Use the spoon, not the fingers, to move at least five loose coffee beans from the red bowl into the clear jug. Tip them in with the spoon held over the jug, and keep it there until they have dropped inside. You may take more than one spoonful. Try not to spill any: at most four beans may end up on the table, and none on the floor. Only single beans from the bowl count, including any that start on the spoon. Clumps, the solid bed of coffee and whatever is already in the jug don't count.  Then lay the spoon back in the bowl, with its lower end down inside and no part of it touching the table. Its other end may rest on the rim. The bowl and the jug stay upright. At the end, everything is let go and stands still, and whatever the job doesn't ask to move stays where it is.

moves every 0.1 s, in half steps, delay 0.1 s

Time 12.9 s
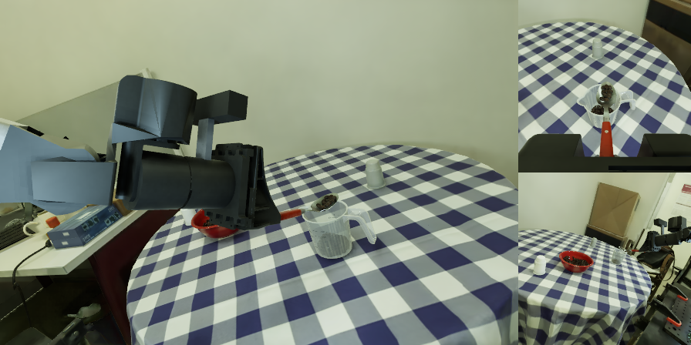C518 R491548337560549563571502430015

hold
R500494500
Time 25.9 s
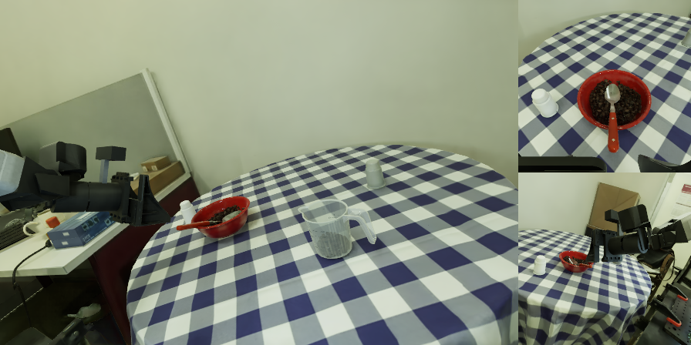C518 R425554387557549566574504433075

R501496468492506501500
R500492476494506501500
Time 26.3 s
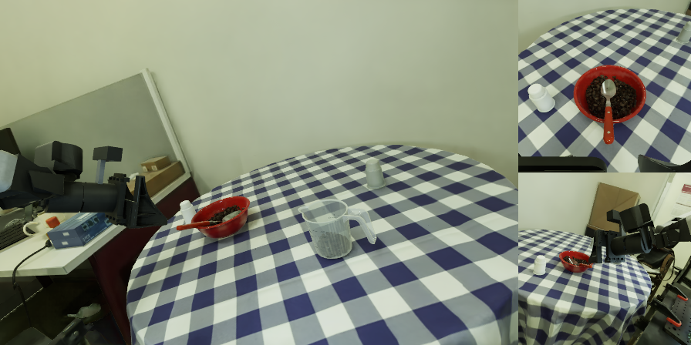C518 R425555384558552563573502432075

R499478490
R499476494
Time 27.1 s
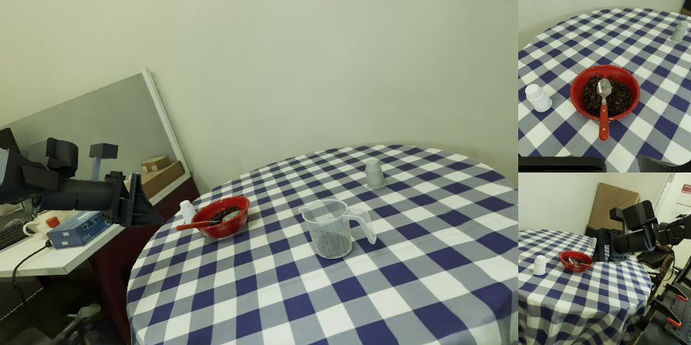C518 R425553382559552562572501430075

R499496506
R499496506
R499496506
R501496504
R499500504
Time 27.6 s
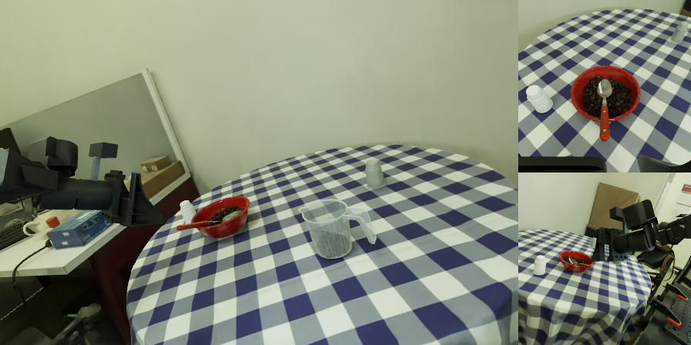C518 R425552383559552562572502430075

R500502502
hold
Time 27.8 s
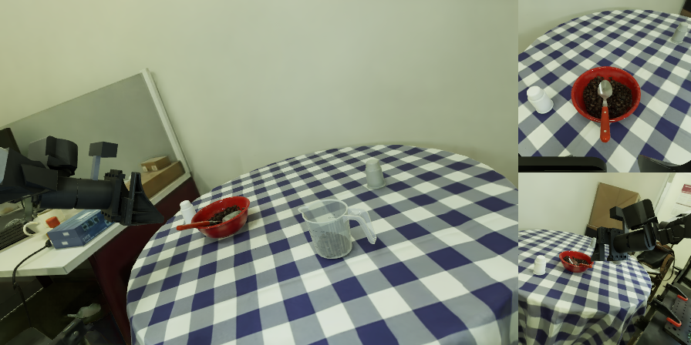C518 R425552383559552562572502430075

hold
hold
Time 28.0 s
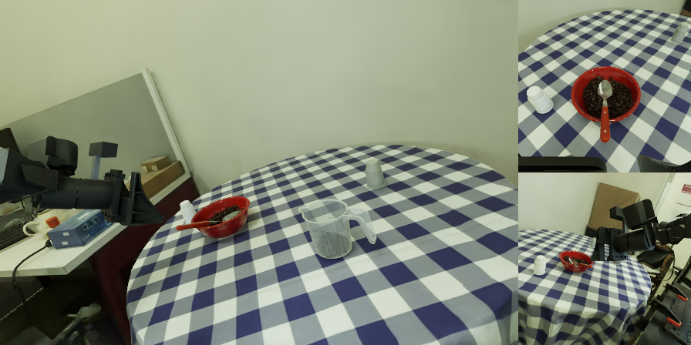C518 R425552383559552562572502430075

hold
hold
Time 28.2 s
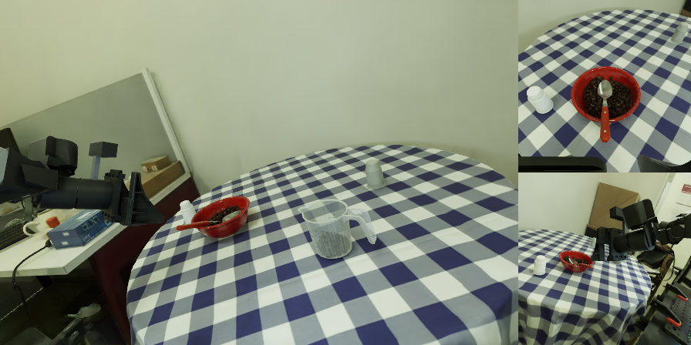C518 R425552383559552562572502430075

hold
hold
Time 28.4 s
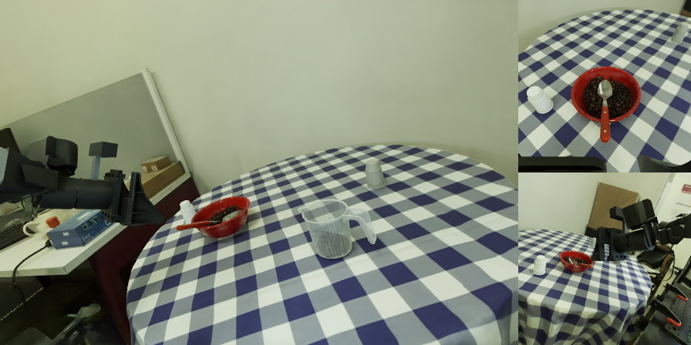C518 R425552383559552562572502430075

hold
hold
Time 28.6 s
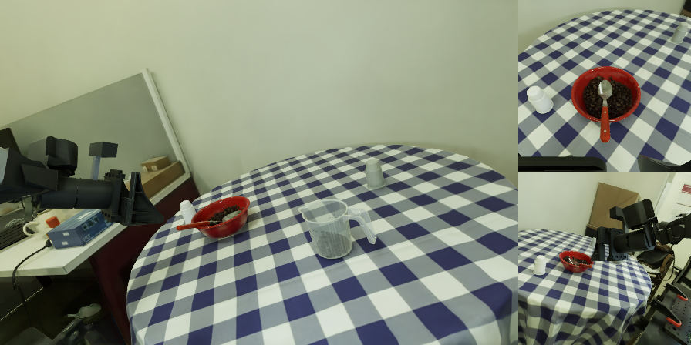C518 R425552383559552562572502430075

hold
hold
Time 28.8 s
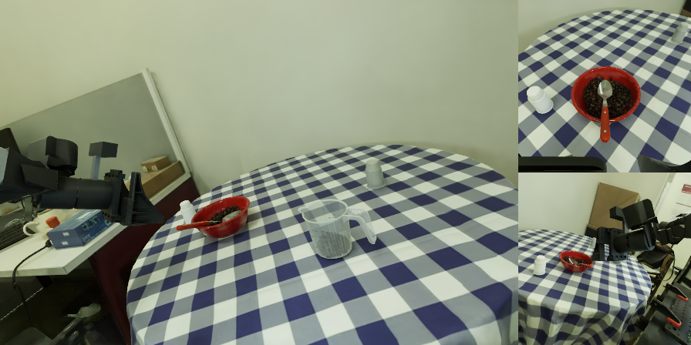C518 R425552383559552562572502430075

done
